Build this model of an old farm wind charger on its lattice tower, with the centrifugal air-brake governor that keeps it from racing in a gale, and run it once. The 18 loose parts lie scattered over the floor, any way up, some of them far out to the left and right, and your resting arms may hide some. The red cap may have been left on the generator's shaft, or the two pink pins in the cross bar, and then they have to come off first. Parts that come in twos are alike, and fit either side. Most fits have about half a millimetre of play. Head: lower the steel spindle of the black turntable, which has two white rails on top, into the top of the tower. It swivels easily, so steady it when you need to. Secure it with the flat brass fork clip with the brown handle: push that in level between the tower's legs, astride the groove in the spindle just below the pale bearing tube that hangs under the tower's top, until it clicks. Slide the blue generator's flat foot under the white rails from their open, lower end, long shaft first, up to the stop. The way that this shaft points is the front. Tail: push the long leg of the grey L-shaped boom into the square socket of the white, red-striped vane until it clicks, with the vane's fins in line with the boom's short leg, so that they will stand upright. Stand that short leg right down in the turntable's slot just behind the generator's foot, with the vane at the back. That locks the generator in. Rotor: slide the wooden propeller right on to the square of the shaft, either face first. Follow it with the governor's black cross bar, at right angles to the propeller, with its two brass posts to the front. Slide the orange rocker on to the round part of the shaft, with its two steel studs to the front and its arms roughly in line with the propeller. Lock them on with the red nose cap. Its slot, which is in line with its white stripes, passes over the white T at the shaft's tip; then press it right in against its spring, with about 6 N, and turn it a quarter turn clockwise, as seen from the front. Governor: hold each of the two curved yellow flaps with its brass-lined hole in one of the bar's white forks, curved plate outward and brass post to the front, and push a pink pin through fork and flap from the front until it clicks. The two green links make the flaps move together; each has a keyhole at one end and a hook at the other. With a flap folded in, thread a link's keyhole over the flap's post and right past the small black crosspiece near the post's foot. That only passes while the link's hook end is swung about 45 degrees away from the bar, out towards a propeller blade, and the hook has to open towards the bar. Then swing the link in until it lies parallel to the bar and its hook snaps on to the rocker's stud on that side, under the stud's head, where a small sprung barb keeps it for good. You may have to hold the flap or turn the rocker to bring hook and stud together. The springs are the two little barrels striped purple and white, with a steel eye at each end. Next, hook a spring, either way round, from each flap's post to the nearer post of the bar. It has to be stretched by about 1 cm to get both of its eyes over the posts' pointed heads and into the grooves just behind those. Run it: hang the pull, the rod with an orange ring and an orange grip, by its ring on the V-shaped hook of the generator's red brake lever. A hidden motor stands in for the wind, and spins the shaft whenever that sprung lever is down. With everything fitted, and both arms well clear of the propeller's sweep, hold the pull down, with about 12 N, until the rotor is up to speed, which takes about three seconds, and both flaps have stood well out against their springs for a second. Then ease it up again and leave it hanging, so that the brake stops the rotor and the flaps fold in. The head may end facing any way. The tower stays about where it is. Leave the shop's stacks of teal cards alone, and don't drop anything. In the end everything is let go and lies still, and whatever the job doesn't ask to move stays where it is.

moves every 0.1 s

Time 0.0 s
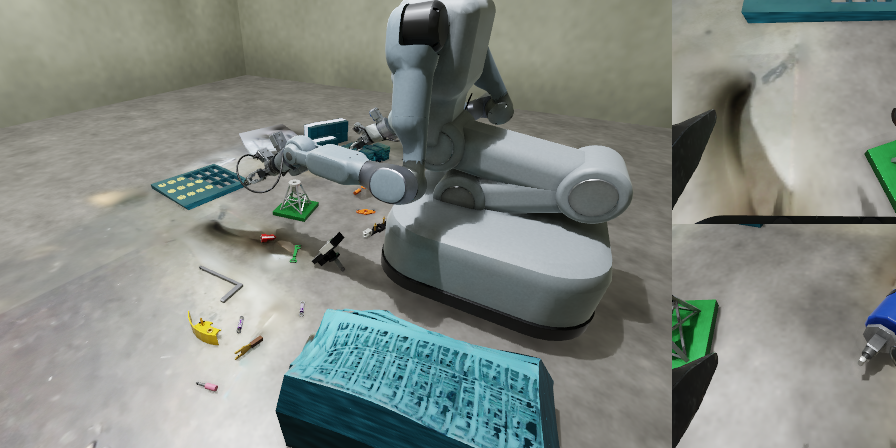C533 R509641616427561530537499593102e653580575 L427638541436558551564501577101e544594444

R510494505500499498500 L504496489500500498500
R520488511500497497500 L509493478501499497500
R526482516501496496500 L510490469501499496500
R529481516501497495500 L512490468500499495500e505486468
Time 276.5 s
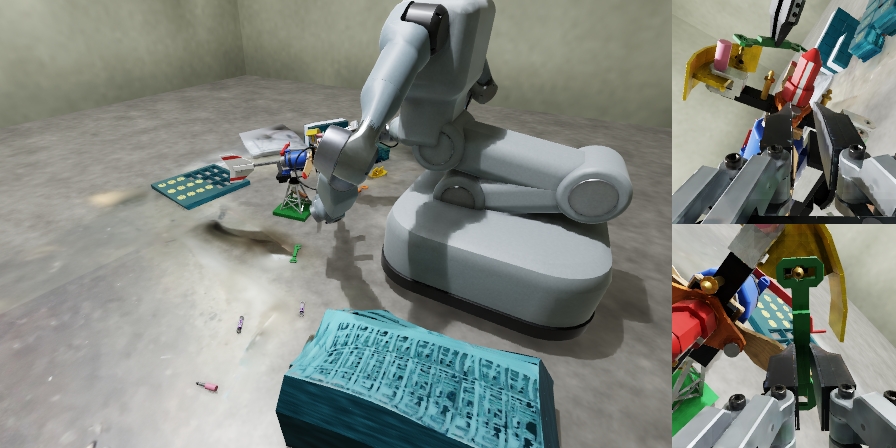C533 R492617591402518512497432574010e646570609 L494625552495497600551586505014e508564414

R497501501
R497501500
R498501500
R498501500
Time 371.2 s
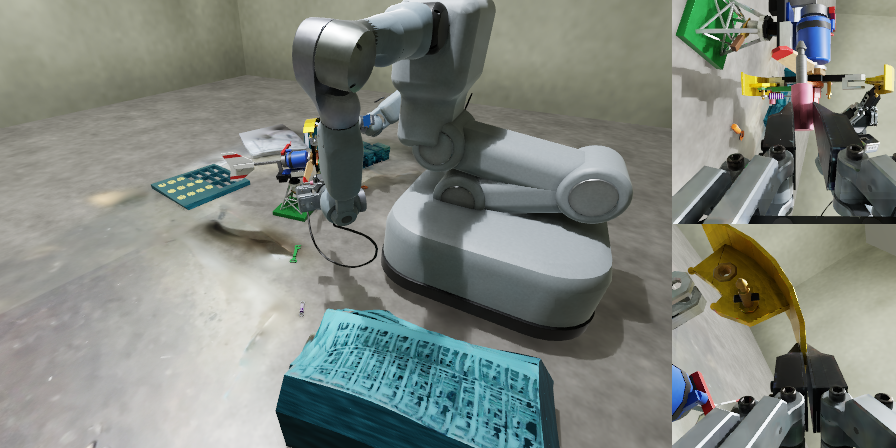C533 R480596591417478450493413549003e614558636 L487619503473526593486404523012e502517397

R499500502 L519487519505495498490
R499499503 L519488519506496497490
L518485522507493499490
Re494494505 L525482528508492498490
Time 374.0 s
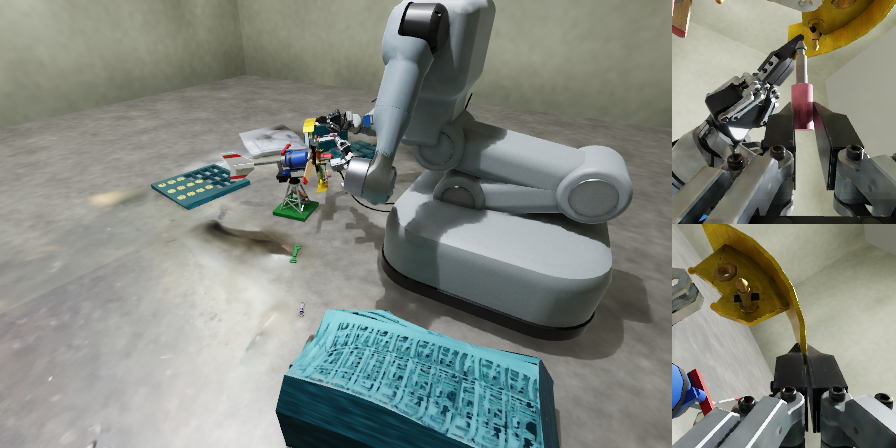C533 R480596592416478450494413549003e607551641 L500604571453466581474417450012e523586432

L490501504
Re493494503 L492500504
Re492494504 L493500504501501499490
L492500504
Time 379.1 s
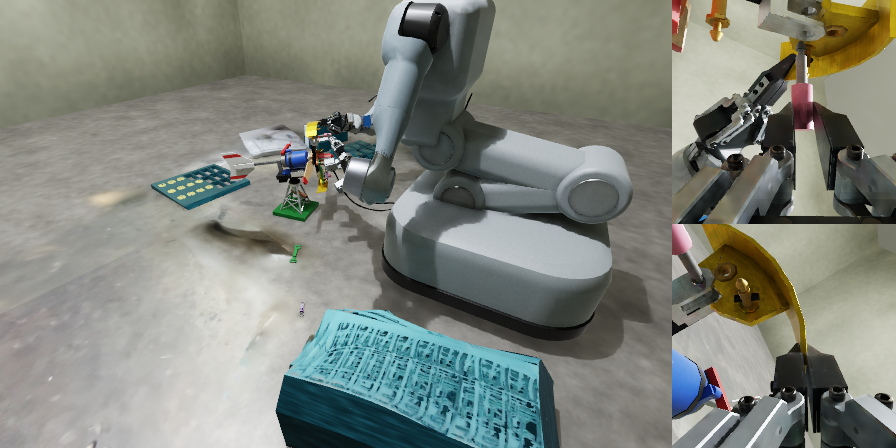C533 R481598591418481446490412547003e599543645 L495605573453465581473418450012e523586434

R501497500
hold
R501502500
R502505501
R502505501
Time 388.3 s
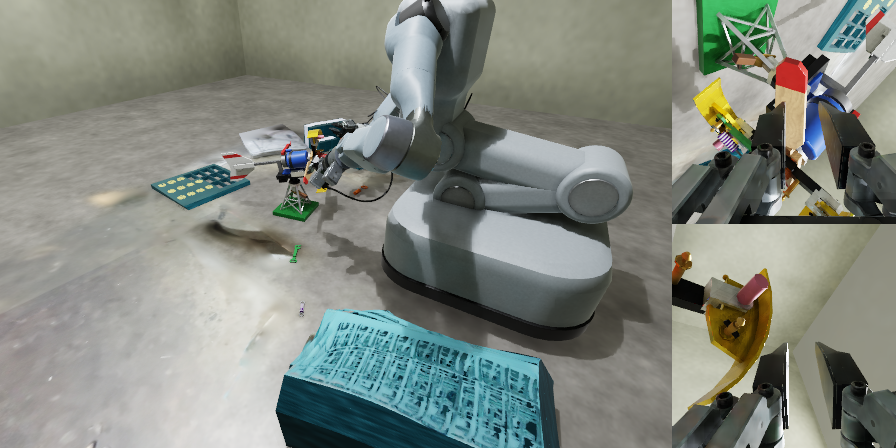C533 R497602587439464430557418493018e595554640 L479628530453557567422437499020e533554397

R500498497506501507500 L488516483495497493500
R502499496508500509500 L490526482493498491500
R503500495507500510500 L489529480492498491500e514513506
R502499495507500510500 L486527480493498491500e513516508
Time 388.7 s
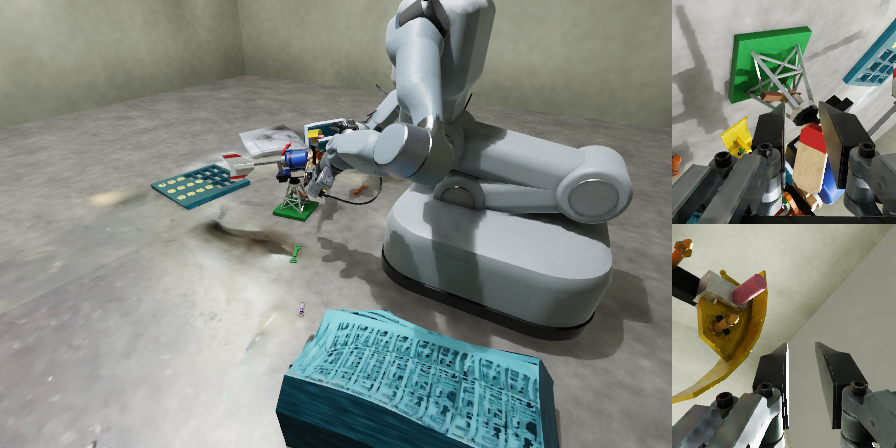C533 R498601586443464426567428484018e596556639 L477638523461569560414448503020e539558399

R502499493508500510500 L486528479493498490500
R502498494508500509500 L486527480493498491500
R502498494508500510500 L486527481492498491500e501517512
R503498494508500510500e505507496 L487529481492498490500e501520515
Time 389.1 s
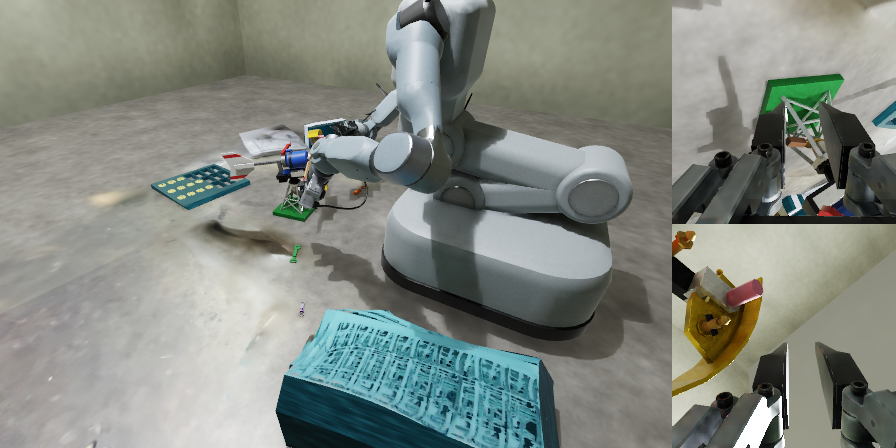C533 R499600583448465422577441476018e597557638 L474650516472581551407463507020e540563402

R503498495507500509500 L486526482493498491500
R502498494507500510500 L486527480493498491500
R503498494508500510500 L488530480492498490500e494520518
R502498493507500509500 L488529480492498491500e499523521
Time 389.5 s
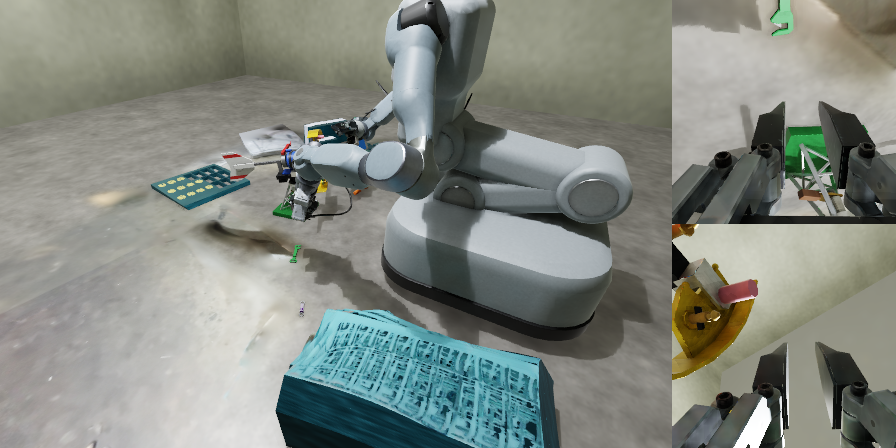C533 R500600582453467418584455469018e599558637 L471662508484590541403478510020e537570408

R503498493507499510500 L487528483493497490500
R502498494508499511500e504504497 L486529480492498490500
R502498494508500510500e506505497 L487528481493498491500e489518522
R502497493509501511500 L490526481493498491500e496521525
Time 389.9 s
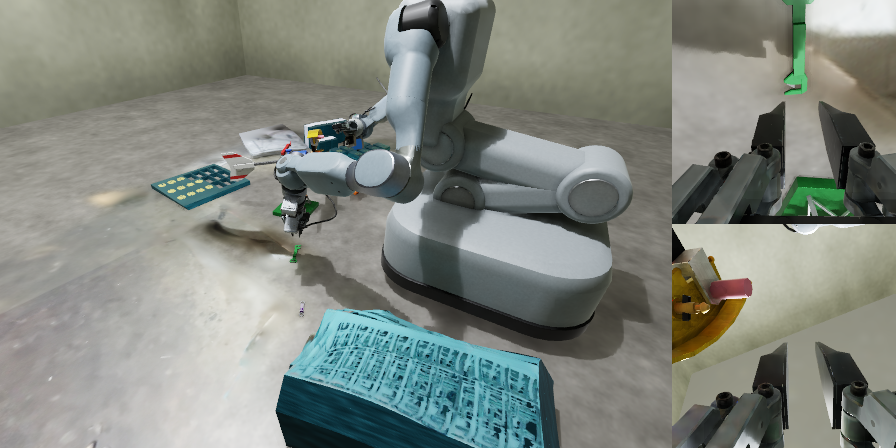C533 R500599580457470415589470466018e599559637 L468672501495595532401491510020e533576415

R504497492511500513500 L491524485494498491500
R504496492511499515500 L490513491497499496500
R503496492511500515500e509504497 L494504497e507511513
R503497492512500514500e512505496 Le514512513
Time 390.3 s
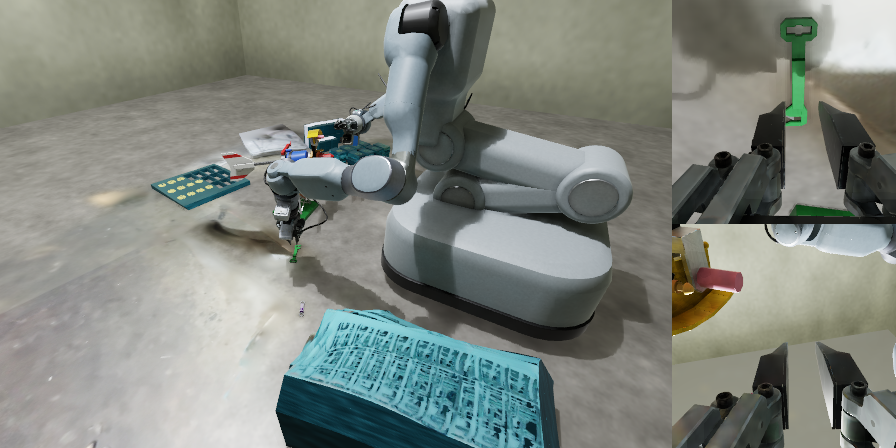C533 R502598576463478410593498463018e602559637 L467678498502596527400499509020e532581422

R503495493511500514500
R502496494512500514500 L497500498
R501497496512500514500e520522482 L498500498
R498498500513500512500 L498500498e508507509
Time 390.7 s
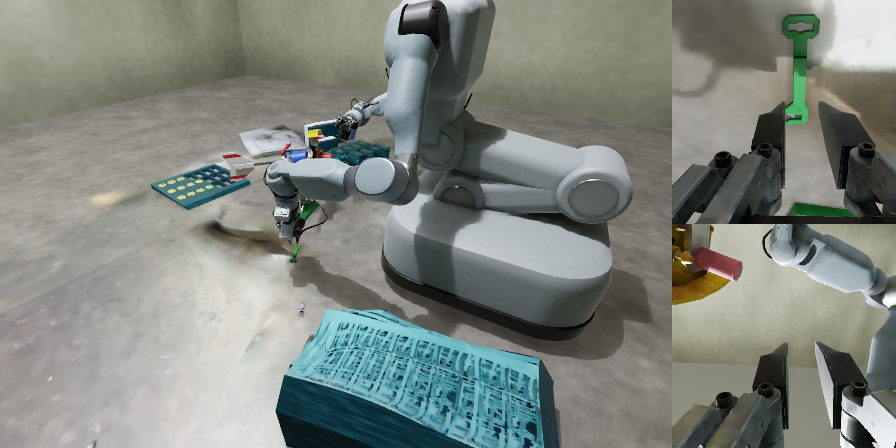C533 R503598575467490406591523466018e608563633 L466678498502596527400499509020e533582423

R496499503515501511500 Le509508510
R493503512517500506500 L501500502
R491507519517500502500
R487510525518500498500
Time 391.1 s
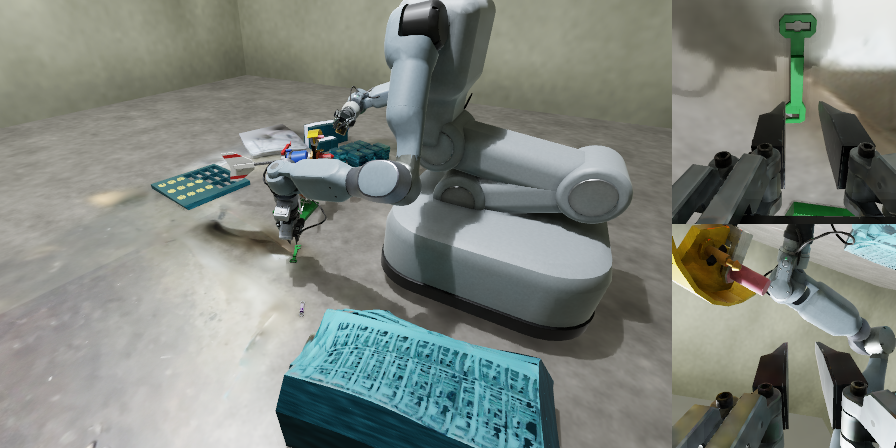C533 R501601581468511406589536473018e610563634 L466678498501596528400499508020e535584425

R486512528518500496500
R485513529517501494500
R485515531517501493500
R490509519510501495500
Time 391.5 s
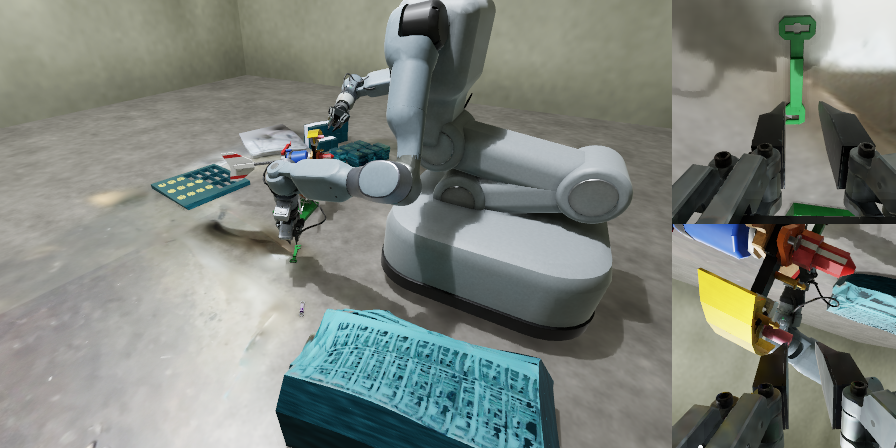C533 R495606592469535412592534481018e605558638 L466678498501596528400499508020e535584425

R489508519510501495500
R489516525515500493500
R489508519510500496500e486482511
R489508518510500496500e484479512
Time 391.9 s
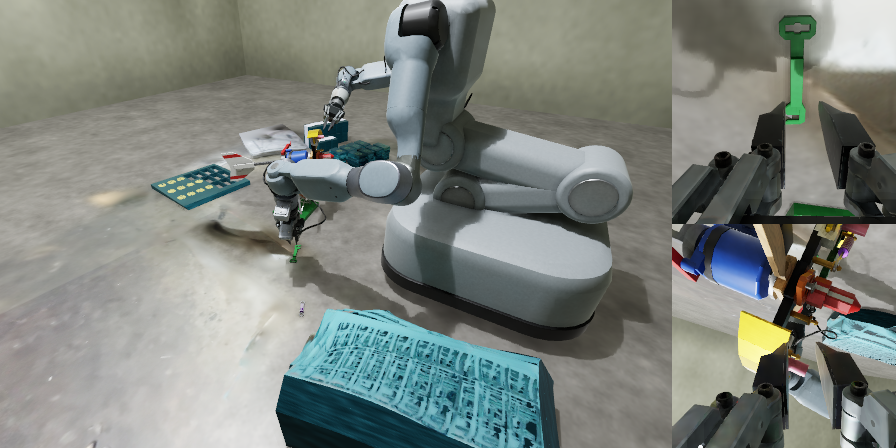C533 R491610600471551419594530485018e600553641 L466678498501596528400499508020e536584425

R491517525514500492500
R490509520510501495500
R491506514508501496500e487484507
R493510515509501495500e486480508
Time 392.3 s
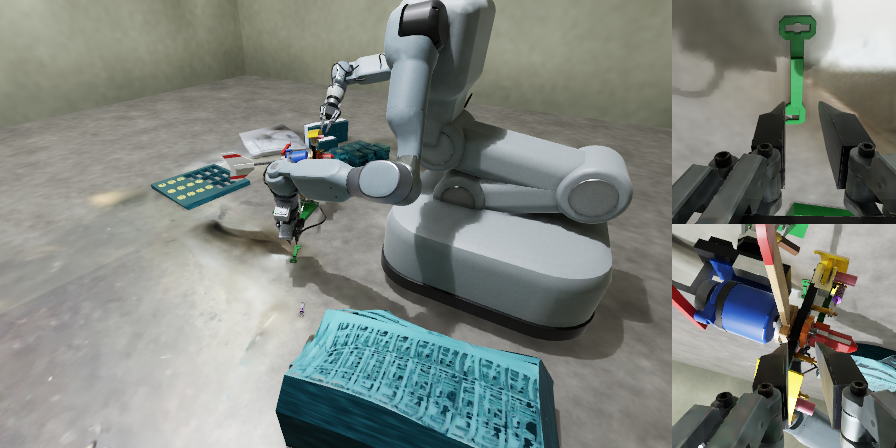C533 R488615607475564427596524488018e595547643 L466678498501596528400499508020e536584425

R493508517509500496500
R495508514507500497500
R496506508505500498500 Le503502503
R496505506504500498500e490483505 Le503502503
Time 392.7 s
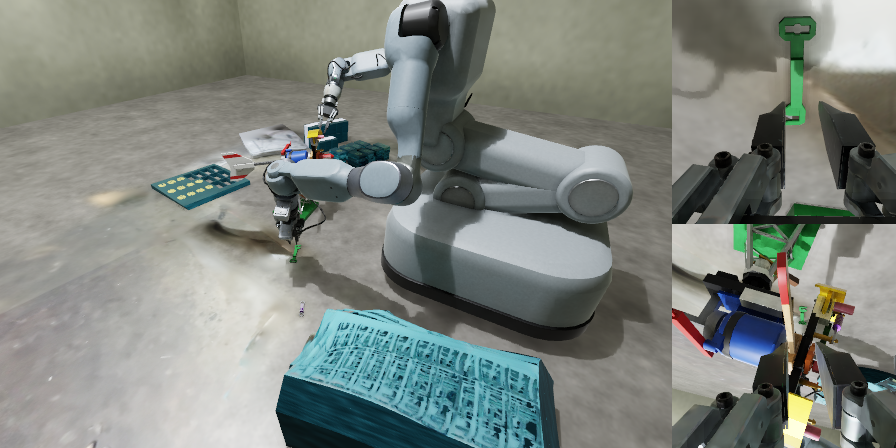C533 R486617612477571433597522489018e591543645 L466678498501596528400499508020e536585426

R496504506504500498500e489479506
R498505509505500497500
R498505509504500497500
R497505507504500498500
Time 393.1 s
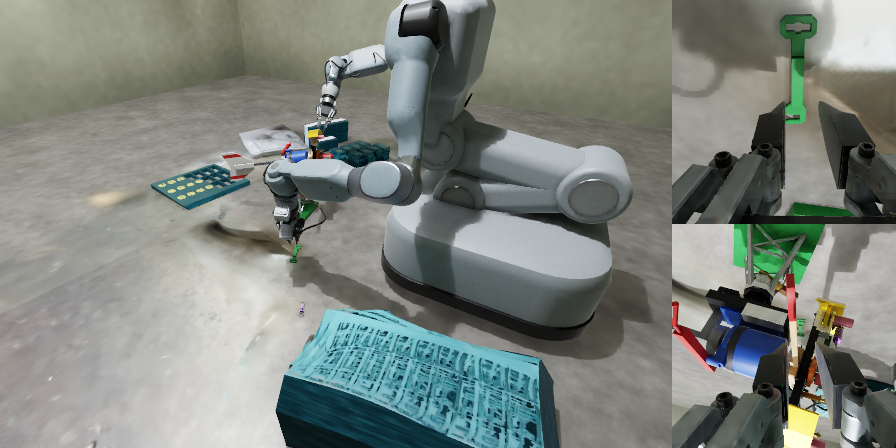C533 R485618615479575437598519490018e588538646 L466678498502596528400499508020e536585426

R497504505503500499500e491483504
R499502502e493484504
R502502504
R501502502
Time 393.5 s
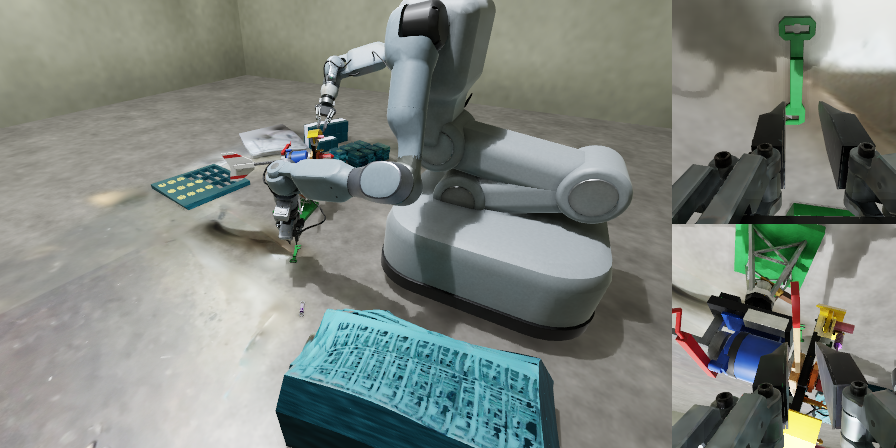C533 R485619616480576438598519491018e586534647 L466678498501596528400499508020e536585426

hold
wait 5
R497507495
R495512491
R497512490
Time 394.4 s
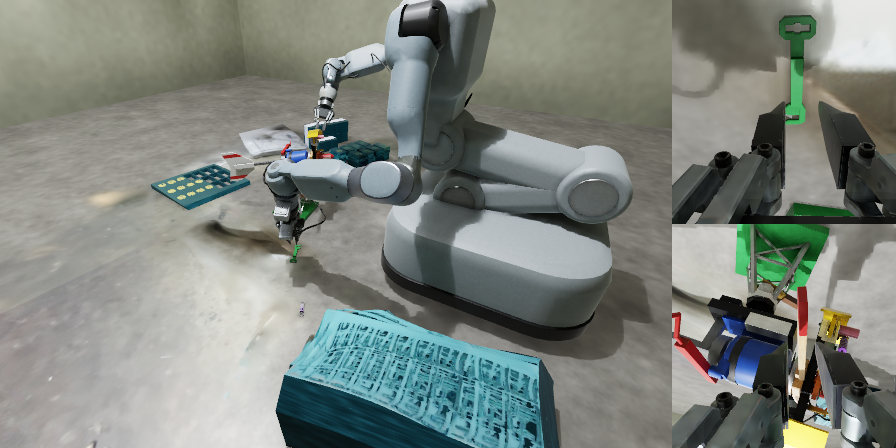C533 R483621615479576439598519491018e585535646 L466678498501596528400499508020e536585426

R499511493e494493501
R499509494e494491501
R500508495
R499506495
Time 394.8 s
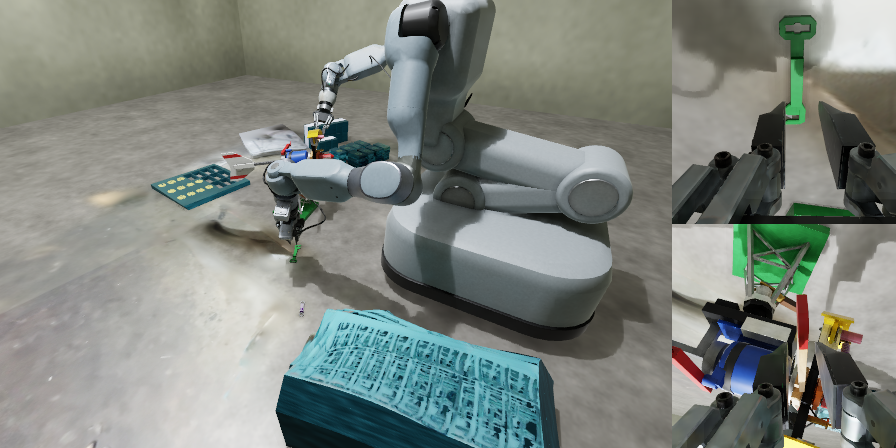C533 R482625612480576439598519491018e582534646 L466678498501596528400499508020e536585426

R499506495
R501506496e496493501
R501505496e496491501
R500503498
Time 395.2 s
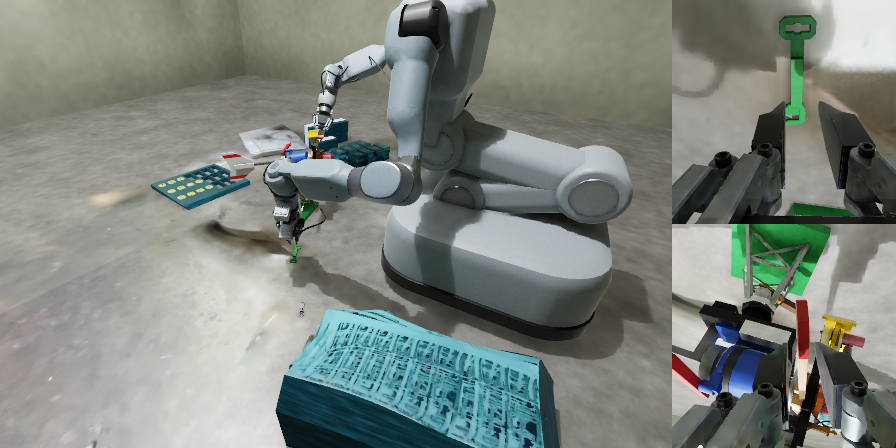C533 R482627611480577439598519491018e581532646 L466678498501596528400499508020e536585426

R499502497
R499502497
R500501498499501500482
R501501498499501500482e499495501
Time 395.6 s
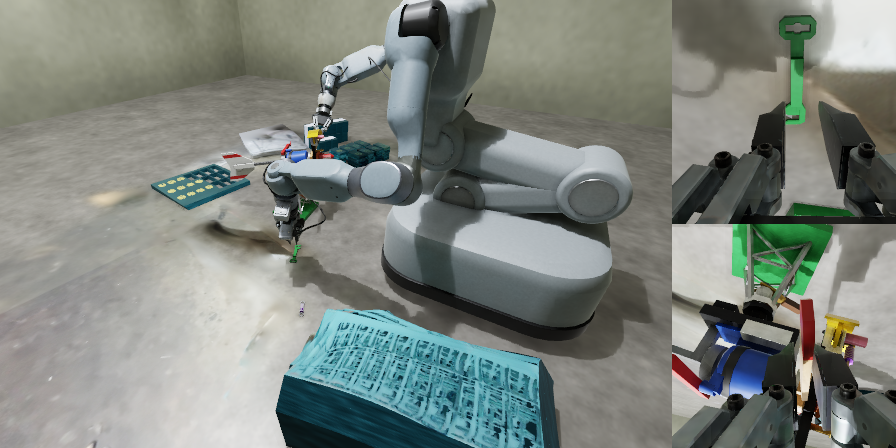C533 R482627610479576439598519490008e580532646 L466678498501596528400499508020e536585426

R502501499500500500490e499495501
hold
hold
hold
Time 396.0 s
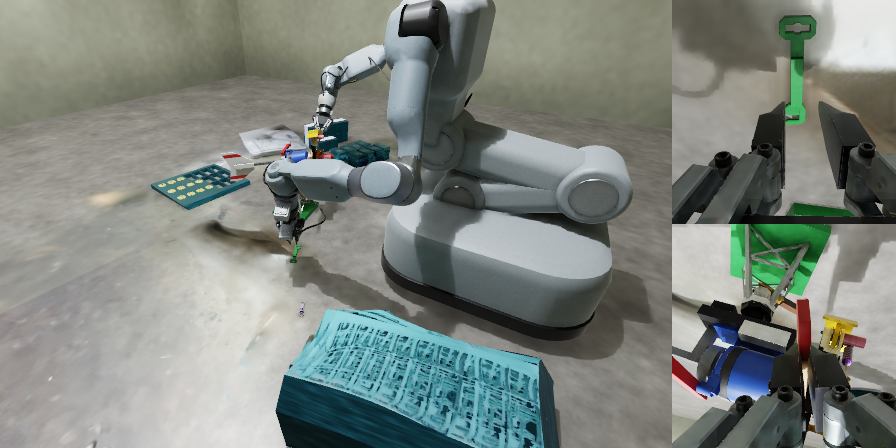C533 R482628610479576439598519490005e580531647 L466678498501596528400499508020e536585426

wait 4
R504500496499504500496
R508500493499508500496
R513500487500513500496
R516499483500516500496
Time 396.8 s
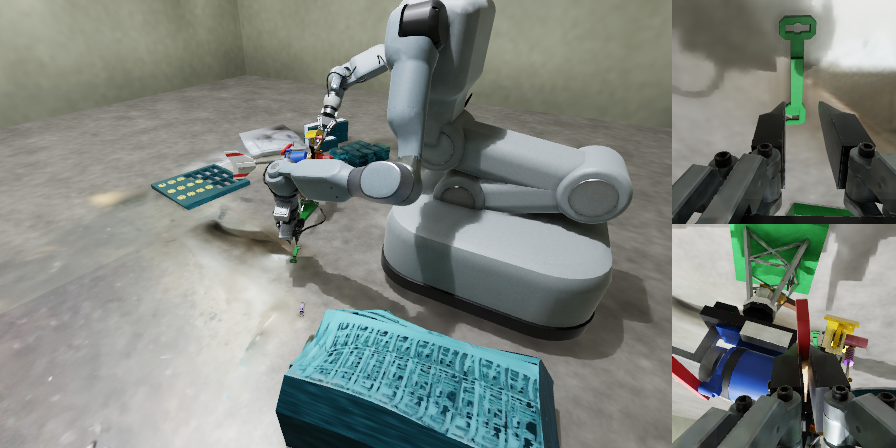C533 R486628607471576442595518476005e589530648 L466678498501596528400499508020e536585426

R517499480499516500496e535489505
R516499479499516500496e531490504
R515499477500516500496
R514499476500517500496
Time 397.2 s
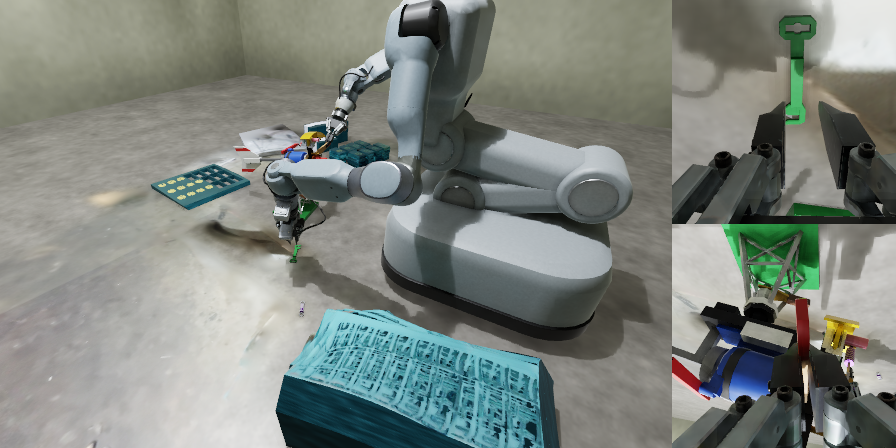C533 R491628601459576450588518455005e601527650 L466678498501596528400499508020e536585426

R513499475499517500496
R511498475499516500496
R509498474500516500496
R507498475500515500496
